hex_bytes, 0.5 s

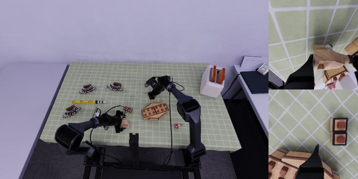R 130 951 609, -15 98 14, 74 2 68, 78. L -98 974 403, 46 84 29, 0 -32 95, 78. Camera 1016, -2 82 57, 100 2 0

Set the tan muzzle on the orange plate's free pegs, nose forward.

73F6295239EE9BD86A2F686D96B79D6B18FEC05A14
